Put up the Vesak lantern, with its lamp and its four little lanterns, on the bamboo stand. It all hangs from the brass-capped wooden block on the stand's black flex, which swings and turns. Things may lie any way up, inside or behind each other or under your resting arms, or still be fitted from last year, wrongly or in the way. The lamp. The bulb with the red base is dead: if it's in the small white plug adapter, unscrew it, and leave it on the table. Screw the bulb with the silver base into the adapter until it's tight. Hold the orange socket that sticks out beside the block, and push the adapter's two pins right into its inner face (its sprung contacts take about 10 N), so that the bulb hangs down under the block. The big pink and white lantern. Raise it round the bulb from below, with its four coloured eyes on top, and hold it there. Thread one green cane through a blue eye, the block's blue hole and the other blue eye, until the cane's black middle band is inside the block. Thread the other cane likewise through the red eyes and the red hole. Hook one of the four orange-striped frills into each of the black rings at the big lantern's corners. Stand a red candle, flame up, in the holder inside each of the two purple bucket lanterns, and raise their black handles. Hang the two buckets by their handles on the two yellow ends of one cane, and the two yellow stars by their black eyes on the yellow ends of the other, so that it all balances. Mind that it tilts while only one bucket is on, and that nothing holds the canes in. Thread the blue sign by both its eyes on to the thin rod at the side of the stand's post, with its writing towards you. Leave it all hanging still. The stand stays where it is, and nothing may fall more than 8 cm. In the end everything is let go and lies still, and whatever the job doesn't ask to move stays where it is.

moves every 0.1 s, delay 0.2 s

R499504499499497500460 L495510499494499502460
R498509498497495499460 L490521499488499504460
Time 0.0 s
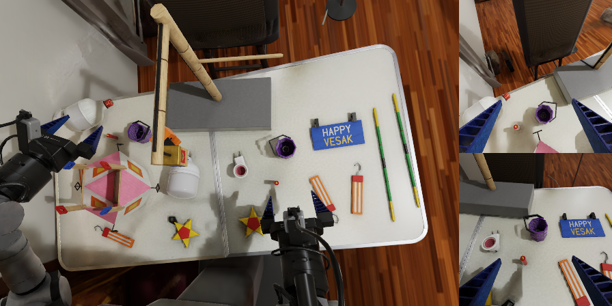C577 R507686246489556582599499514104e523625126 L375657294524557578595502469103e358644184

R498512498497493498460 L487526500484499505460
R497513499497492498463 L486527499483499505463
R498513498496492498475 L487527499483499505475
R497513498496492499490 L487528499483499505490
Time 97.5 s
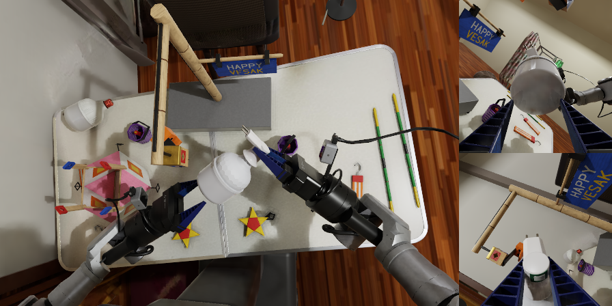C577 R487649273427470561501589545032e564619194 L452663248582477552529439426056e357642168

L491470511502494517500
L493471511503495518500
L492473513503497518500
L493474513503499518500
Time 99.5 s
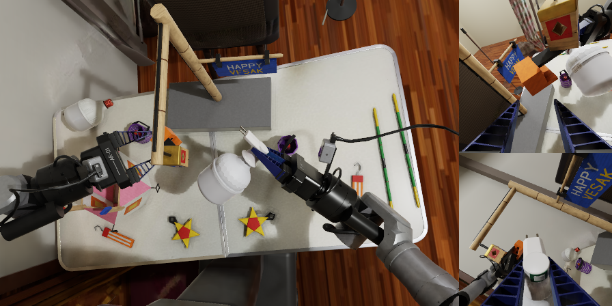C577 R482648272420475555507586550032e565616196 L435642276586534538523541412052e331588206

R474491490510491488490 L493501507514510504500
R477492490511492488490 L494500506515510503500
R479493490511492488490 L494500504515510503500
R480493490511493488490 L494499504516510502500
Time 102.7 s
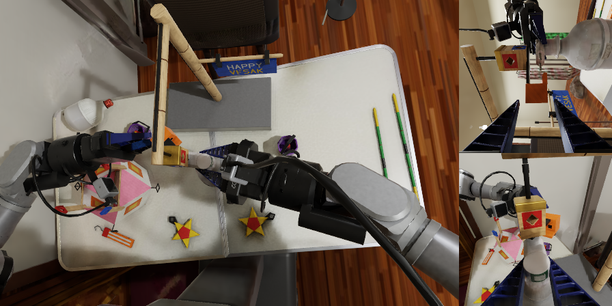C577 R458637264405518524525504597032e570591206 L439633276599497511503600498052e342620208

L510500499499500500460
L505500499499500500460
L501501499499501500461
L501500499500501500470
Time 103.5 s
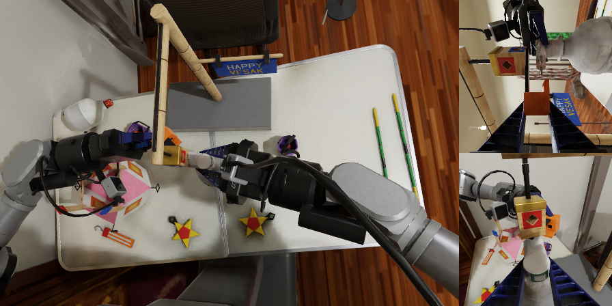C577 R458637264405518524525504597032e570591206 L443633276599498511503600497030e342621207

L497500494499488500490
L497500494499488500490
L497500493499488500490
L496500493499488500490
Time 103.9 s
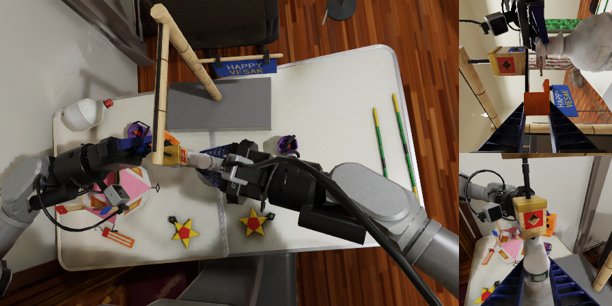C577 R458637264405518524525504597032e570591206 L441633275596498527503600497030e339621199

L497499493499488500490
L497499493500488500490
L498500493500488500490
L498500492499488499490
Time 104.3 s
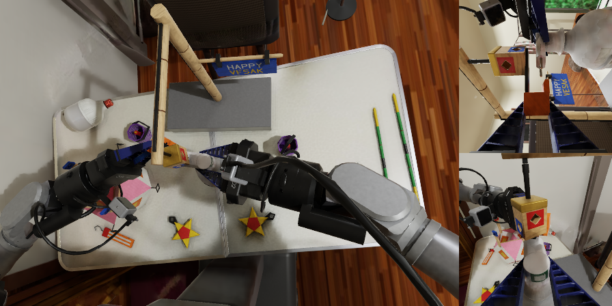C577 R458637264405518524525504597032e570591206 L439633273589499546502600498030e338623186

L498500492499488499490
L498500492499488500490
R497497499500500498490 L499499492499488500490
R494494498501499497490 L499500492499489499490
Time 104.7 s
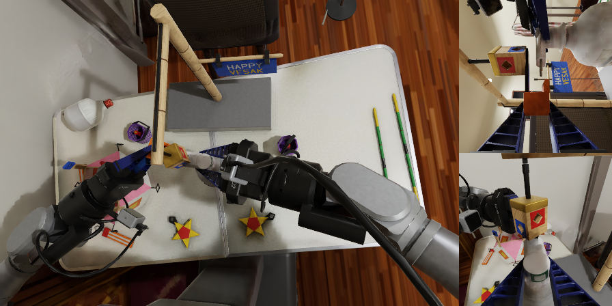C577 R458637264405518524525504597032e570590206 L438633271581500559502600497030e339626177

R495494498 L501500494499493499490
R496497500 L501500496
R496499501500500498490 L502500498
R495499500 L502500499
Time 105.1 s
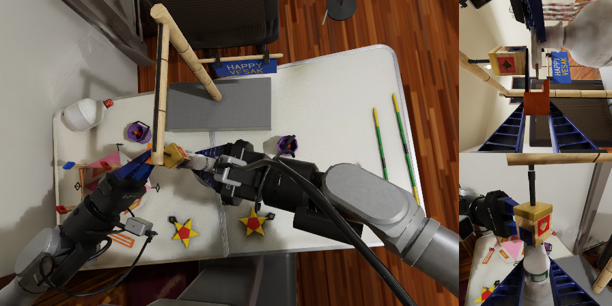C577 R456635264405521523524502597032e569588208 L438633269573500568502600497030e342629170

R495499500 L502500499
R495500501 L502500499
R495500501 L502500499
R497500500 L502500499
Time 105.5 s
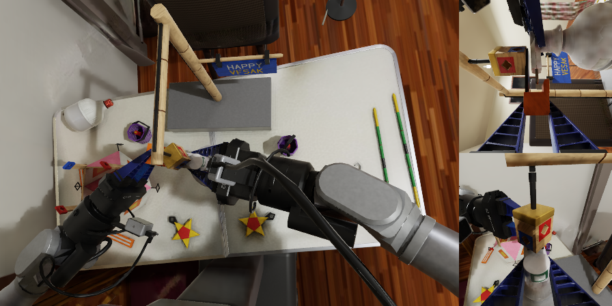C577 R454635264405522523524502597032e569588209 L438633269573500568502600497030e342629170

hold
hold
hold
hold
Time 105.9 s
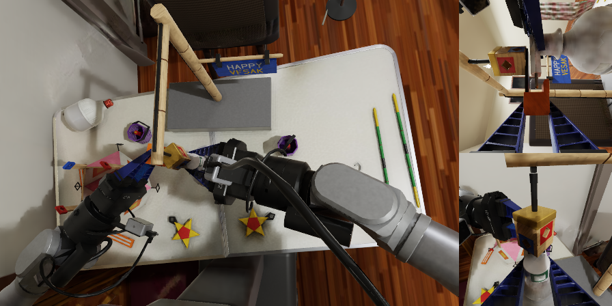C577 R453635264405522523524502597032e568588210 L438633269573500568503600497030e342629170

R499500501500501500490
R498501501501502501490
R496500500
R496500501
R496499501
R496500501
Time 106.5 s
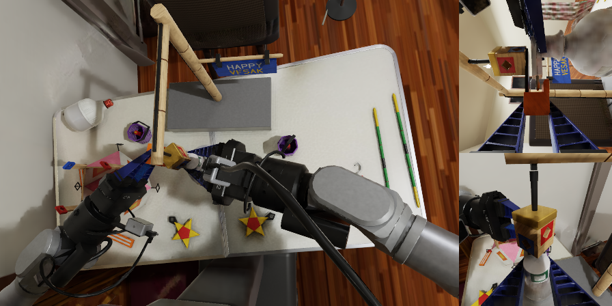C577 R452635264405521525525501597032e568590210 L438633269573500568503600497030e342629170

R496500501
R496500501
R496500500
R496500500
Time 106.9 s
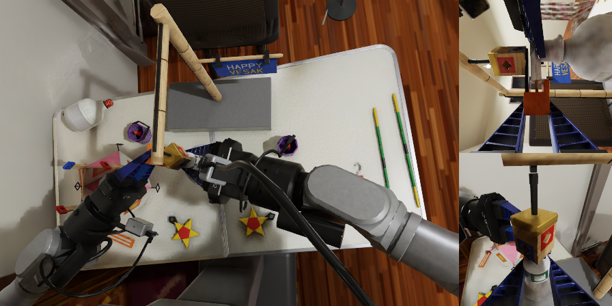C577 R451635265405521525526501597032e568590211 L438633269573500568503600497030e342629170

R495500500
R495500501
R495500500
R495500500
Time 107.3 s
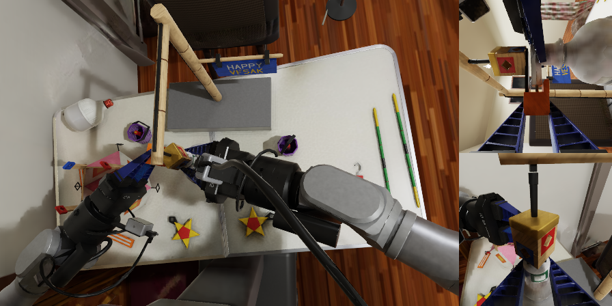C577 R449635265406521525526501597032e567591212 L438633269573500568503600497030e342629170

R495500500
R495500500
R496500500
R495499500
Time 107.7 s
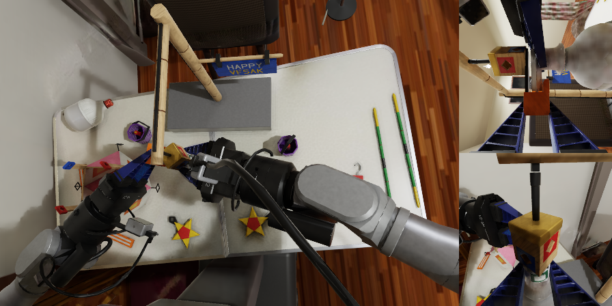C577 R447635266406521525526501597032e566591214 L438633269573500568503600497030e342629170

R494499500
R493499500 L502500498
R500500500500500500490 L502501497
R500500500 L503502497
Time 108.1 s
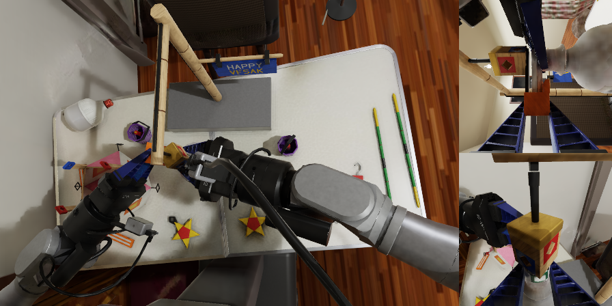C577 R447635266406522526526501596032e566591214 L437633270573500568502600498030e342629170

L503502497
L503501497
L503501497
L503501497
R499500500500500500520 L503501497499501499524
R499500500500500500520 L503501497499501499524
R499500500500500500518 L502501498499501499521
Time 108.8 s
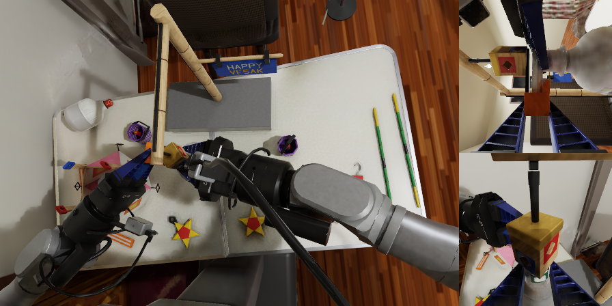C577 R447635266406522525526501597033e565591215 L437633269573500568502600498032e342629170

hold
hold
hold
hold
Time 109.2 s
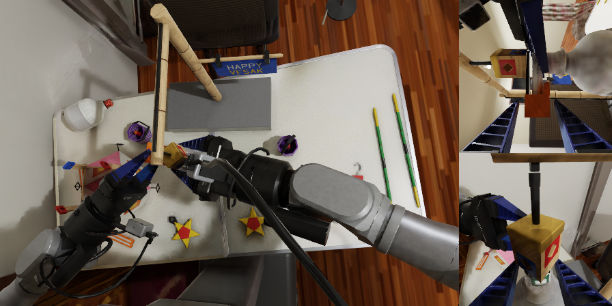C577 R446635266406522525526501597051e566591215 L438633268574500567503600497053e342629170

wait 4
R513497497 L492500493
R526494494 L485500486
R534494494500501500476 L479502483499499499500
R535495493500501500476 L477503482498499498500
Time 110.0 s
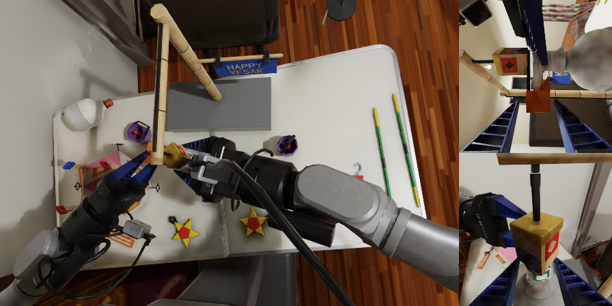C577 R451634265406522525526501597051e567589211 L435633266574500567503600497053e342627166

R525498495500501500486 L483502488498499498500
R523507498498504500500 L484503492495499496500
R527514499497507500500 L482504492493499494500
R531518499497508499500 L480506492493499494500
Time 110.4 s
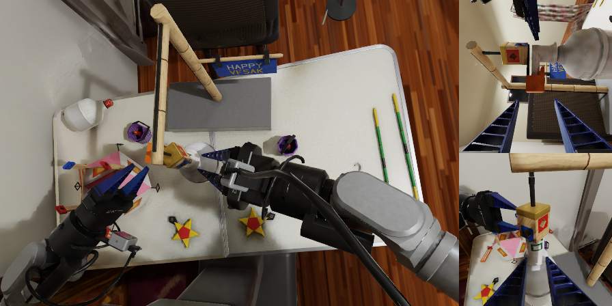C577 R463634263406522528529502596028e572584201 L428634261574499568508599493053e343622155

R530519499497508498500 L481507493493499494500
R530521500496508498500 L481507494492499493500
R530523500496509499500 L481507494492499493500
R520515501498506499500 L488505496496500497500
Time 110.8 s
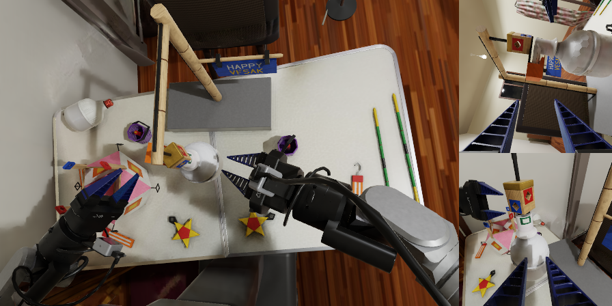C577 R475642262411525537539506592028e574583194 L420636258573499568518597482053e343618150

R519515500497506498500 L488505496495500497500
R525518501497508498500 L485505495493500494500
R531524501496510497500 L482507494492499494500
R519515501498507498500 L489505496496499497500
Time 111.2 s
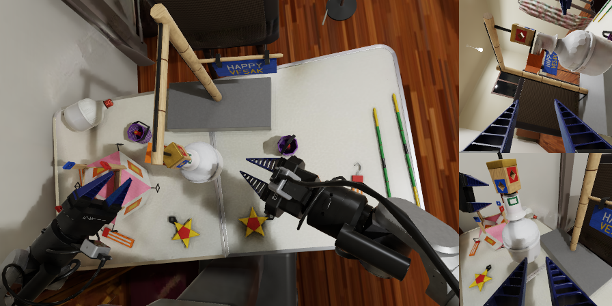C577 R484649262415528545549509587028e574582190 L415637256573500568525593474053e342615148

R519516501498507497500 L489505496496500496500
R524520501497509497500 L485505494493500494500
R529525500496511496500 L481507494492499494500
R518516501498507497500 L489504496496499496500
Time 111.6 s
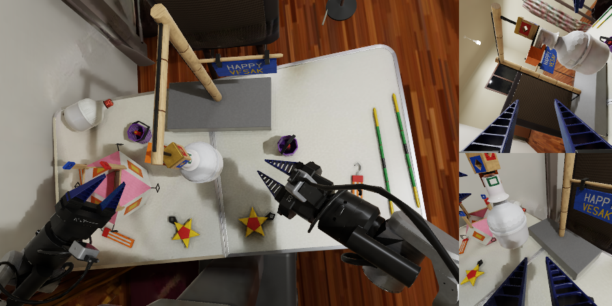C577 R493656262422533553559510580028e575582186 L409639254573500568531589466053e342612146

R518516500498507497500 L488505496495499496500
R524520502497510496500 L485505494493500494500e495488500
R529526500496511495500 L482507493492500494500
R528525501496511495500e500516478 L481508493492499494500
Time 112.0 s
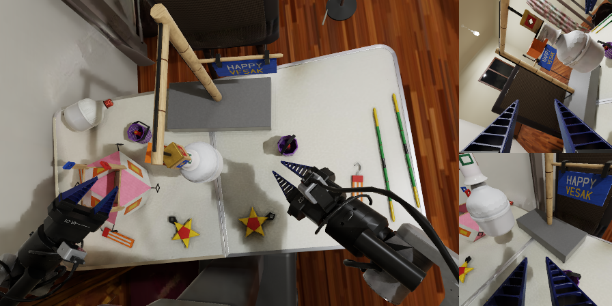C577 R501664262431539561569510571028e575584182 L404641252573500569538583459053e341608145

R529526501496512495500e499520474 L481508493492499493500
R529523502497512496500 L482507494492499493500
R529524501496512496500 L481507494492500494500
R530524501495512495500 L481507493492500494500
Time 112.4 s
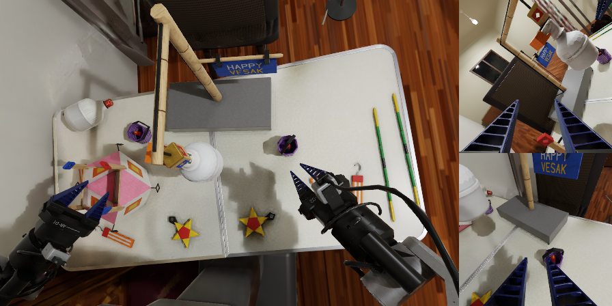C577 R512674262444546569580509559028e574590173 L396643250572501569547573450053e339603145

R529523500495511495500 L482507494492499494500
R530522500496511495500 L482507493492499493500
R532522500495511495500 L482507493493500493500
R532522500495511495500 L481508493492500494500
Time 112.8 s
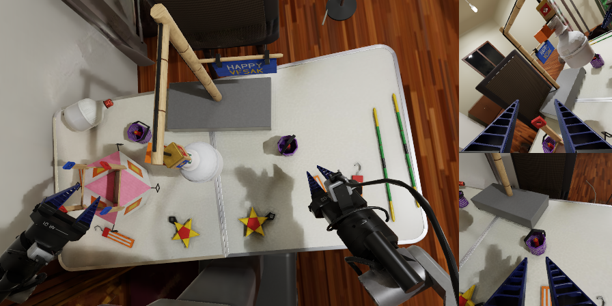C577 R523684261459555573589508545028e571599164 L389645247572502569554562443053e337600146

R532521499495510495500 L482508493492499494500
R533521497494510496500 L482507493492499493500
R534521498493510495500 L483507493492499493500
R521512499496506497500 L490506495495500496500
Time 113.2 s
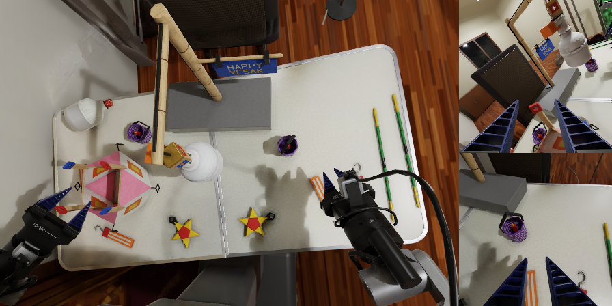C577 R535693260473563573595506531028e568607158 L381647245572502569560550437053e336597148

R522508499496505498500 L489506495495500496500
R530512497493506497500 L486506494493500494500
R537516496491507496500 L483507493492500494500
R522509498495504497500 L490505495495500496500
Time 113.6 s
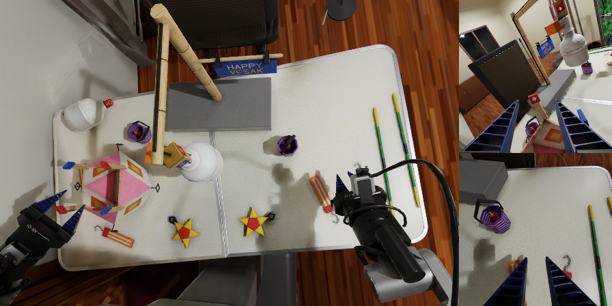C577 R545699258482571568597504522028e567608158 L376649243572503569563539433053e334596150

R523508496495503497500 L489505496495499496500
R530509493492504498500 L486506494494499494500
R538511492490505497500 L483507493492500494500
R523507495494503497500 L489505496495500496500
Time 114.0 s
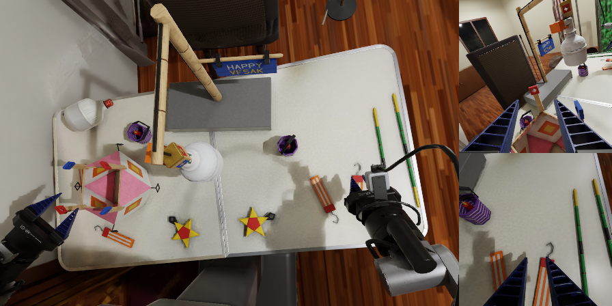C577 R555703256488577562599504515028e569606161 L370651241572503570566529431053e333595152

R522505494494501497500 L489505496496500496500
R526504493492501498500 L488506495494500495500
R530504494492502497500 L487506495494499495500
R524504494494502498500 L490504496495499496500
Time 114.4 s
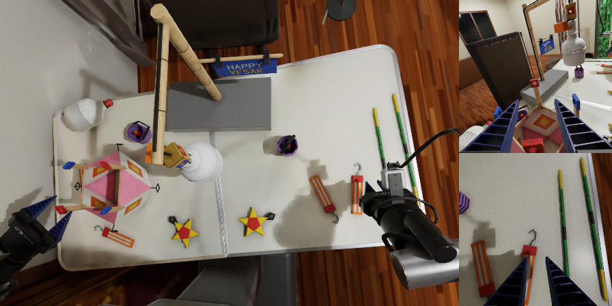C577 R565705253492584553599502512028e572601167 L365653240572504569568518429053e332595154

R516503496496501498500 L494504497497500497500
R514501497497500498500 L494503497497500498500
R512500497497500499500 L494504497497500498500
R513500497497500499500 L494504497497500497500
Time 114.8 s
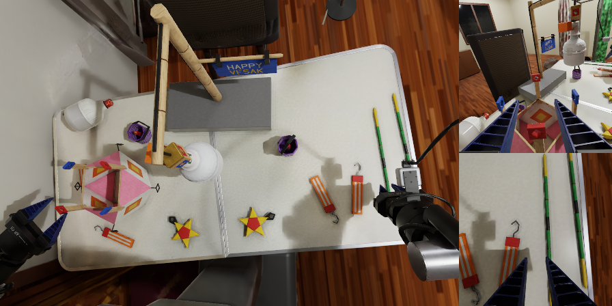C577 R572707251494588547599501511028e574597172 L362653239572504569569511428053e332596156

R510501498497500499500 L495503497497500498500
R509501498 L496502497498500499500
R508500498498501499500 L496502498498500498500
R508500498 L496503498
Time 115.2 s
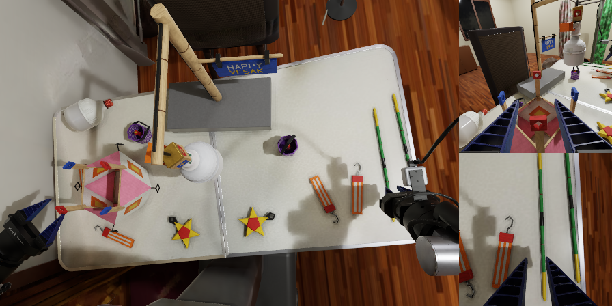C577 R575707249494590544599501510028e574596174 L360654238572505569569507428053e331596157

R508500499498500499500 L497503498498500498500
R507500499 L498502498
R505499500 L499502499
R503500500
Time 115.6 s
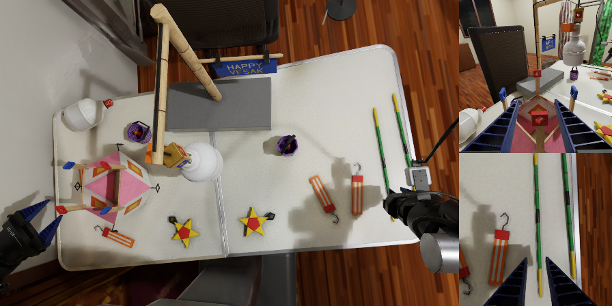C577 R577707249495591542600501510028e574596174 L358655237572504569569504428053e331597157

R503500500
R502500500
hold
hold
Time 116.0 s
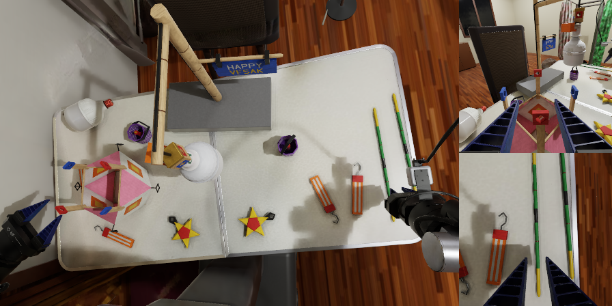C577 R578707248495591542600501510028e574597175 L358655237572505569569503428053e332598158

hold
R501509504 L501510499
R501518508 L501521499
R501521510 L500525499500500500486
R501519511501500499500 L500523500500499500486
R501512507 L500514501500499500492
R501509505 L500512500
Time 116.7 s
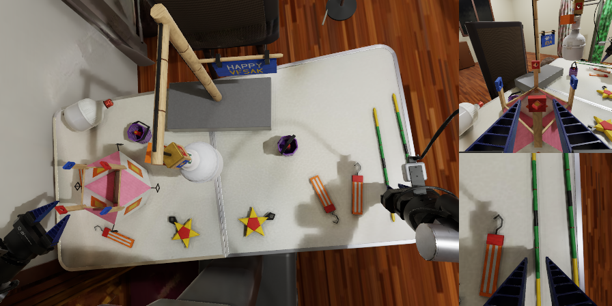C577 R578715252496591542599500510028e572604176 L358664237572505569569503428040e333605159

R502508505 L499512501
R500509504 L500513500
R501505503 L500508501
R501504503 L500507500
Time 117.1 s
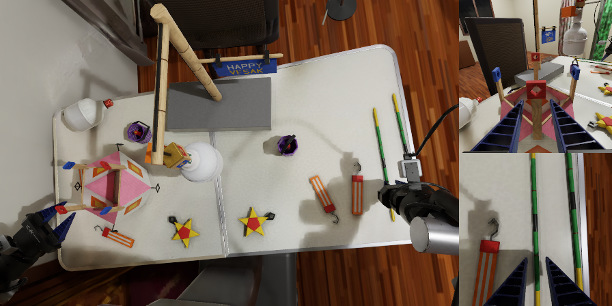C577 R577718254496591542600500510028e571609178 L358669237572505569569503428040e334610160

R501505503 L500507500
R500505502 L500507500
R501504502 L500506500
R501504502 L500506500
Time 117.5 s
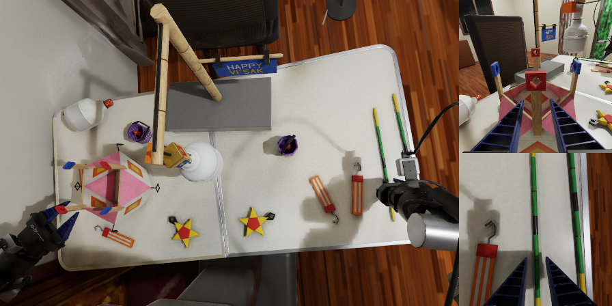C577 R577720255496591542600500510028e570611179 L358671237572505569569503428040e335613161

R501505502 L500506500
R501504502 L500505500
R501501501 L500502500500500500460
L500501500500500500460
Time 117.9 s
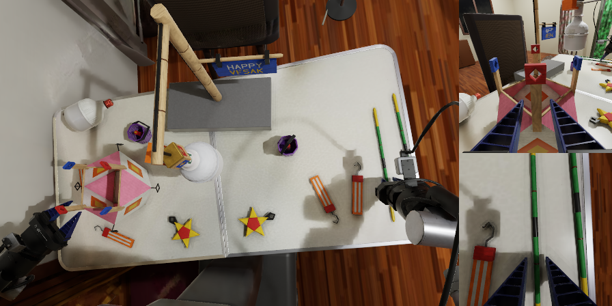C577 R577722256496591542599500510028e569612180 L358674237572505569569503428040e336615161

L500500500500500500474
L500500500500500500487
L500500500500500500487
L500500500500500500487
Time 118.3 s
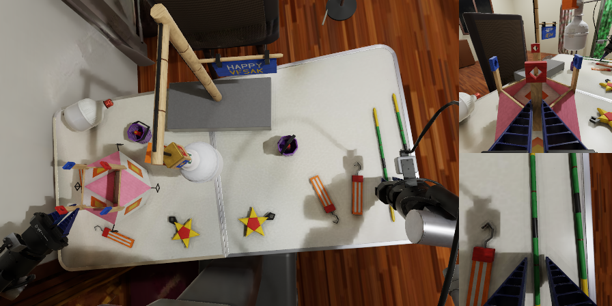C577 R578722256496591542599500510028e569613180 L358674237572505569569503428014e336615162

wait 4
R500500500500500500488
R500501500500500500488
R500501500500500500493
hold
hold
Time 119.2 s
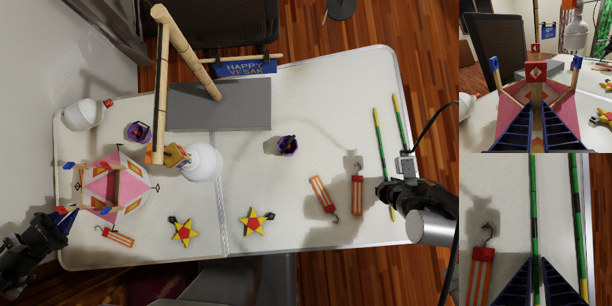C577 R578722256496591542599500510017e569613180 L358674237572505569569503428014e336615162

hold
R500502501
R500502501
R499502501
R500502501
R500503502
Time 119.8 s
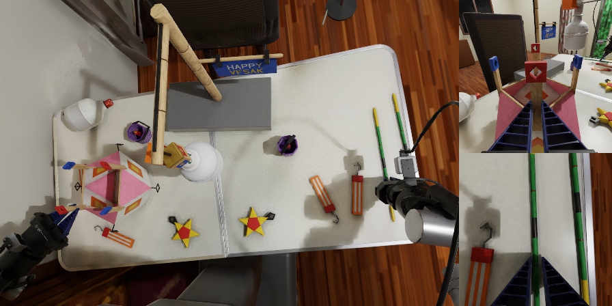C577 R578723256496591542599500510017e569613180 L358674237572505569569503428014e336615162

R500503501
R499503501500500500483
R500502501500500500483
R500501501500500500493
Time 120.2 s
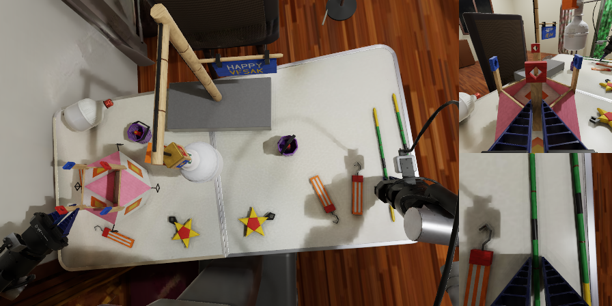C577 R577724257496590542600500510008e568614181 L358674237572505569569503428014e336615162

R500501499500500500493
R500501499500500500493
hold
hold
hold
hold
R500500500
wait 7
R500485500 L500489501
R499471500 L501479501
R486461496498500505493 L508472506499505502490
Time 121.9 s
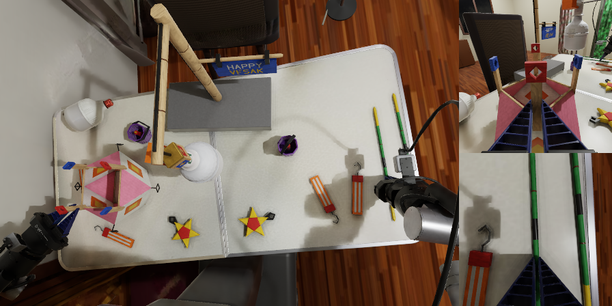C577 R578722256496591542600500509007e569612180 L359673237572505569569503428014e335612162

R473460490495502510493 L517472510498510503490
R470467489495502510493 L519477514499511503490
R470474489495501510493 L519486513499510502490
R470478488494501511493 L519490512498510503490
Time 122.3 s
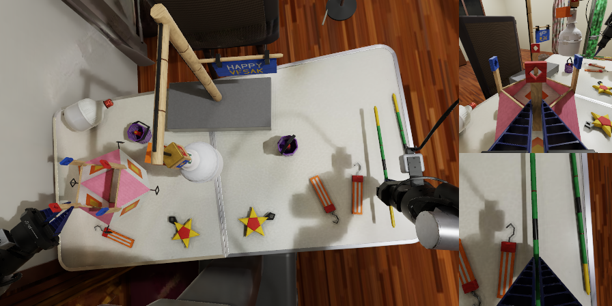C577 R570707254488592538599511506007e573601179 L363663240578509562561504421014e331603163

R481485494497500506493 L513492509499507502490
R481485494497500506493 L512493507499507502490
R475480491496500509493e501491496 L514492507497509503490
R473476491495500510493e501490495 L516489509497510504490
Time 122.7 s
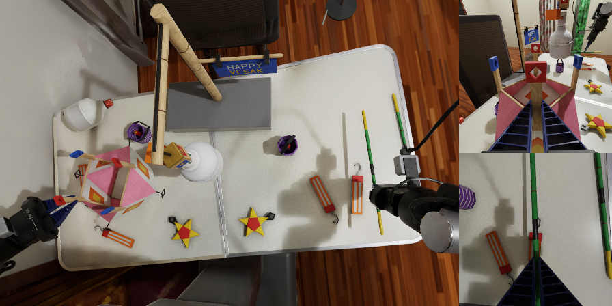C577 R560701250477592532597524502007e574594178 L369660243584513552552504415014e329598168

R482484494497500506493 L511493506498506503490
R482484494497499506493 L510494504498506503490
R476480490496499509493 L512492504497508505490
R474476490496499510493 L514490506497509505490
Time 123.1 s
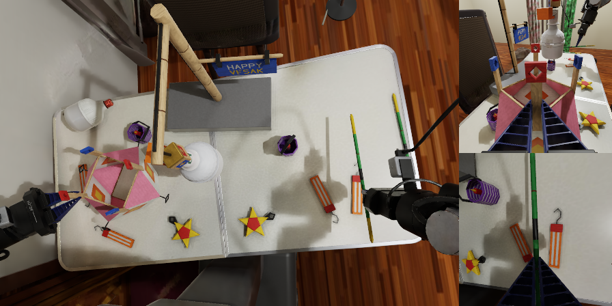C577 R551693246466590526594535500007e575591177 L374657245589519542543502410014e327593174

R483484493497499506493 L510493504498506503490
R483483493497498506493 L508493502497505504490
R477478490496498509493 L510493501495507505490
R474475489496498510493 L512490502495508505490
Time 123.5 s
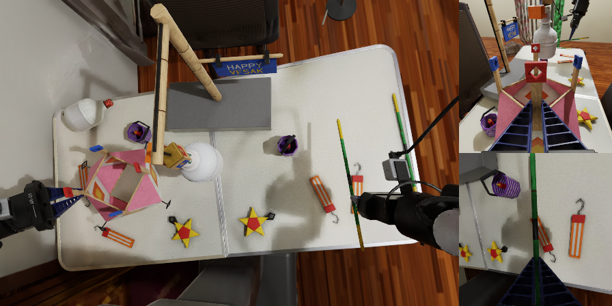C577 R542685243455587521589546499007e575588176 L378655247591527533534501406014e326587179

R483484493497499506493 L508493502497505504490
R484483492498498506493 L507495500497505504490
R479478489497498509493 L508494499495506505490
R475475487496497511493 L510491499495507506490
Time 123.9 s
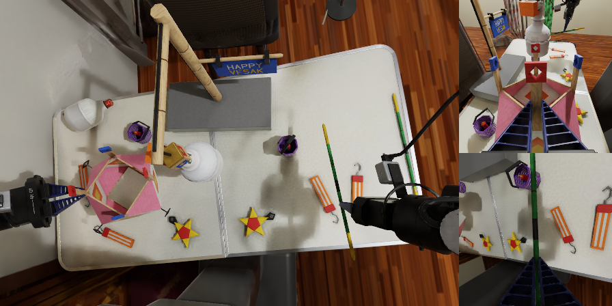C577 R534677239445582516583556497007e575586175 L382652247591535523525497403014e327580184

R484483492497498507493 L507494499497505504490
R485483491498498507493 L507495499497505504490
R480477486497497509493e499506491 L507494498495506506490
R478474483497496511493e499508490 L509493498495507507490
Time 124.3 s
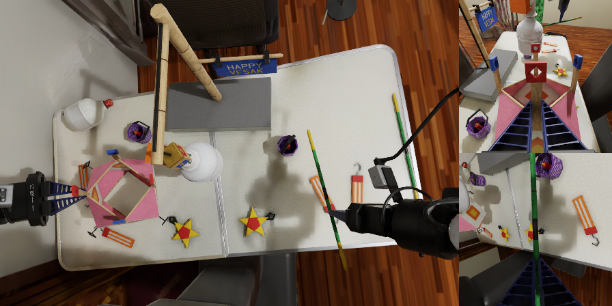C577 R526669235435575511575566496007e575586173 L385650246590542513518492402014e328575188

R485482490499498508493 L506495499497504504490
R487483489499497507493 L506497499497504504490
R483477484498496510493 L507499497495505507490
R480474482498496511493 L510496498496506507490
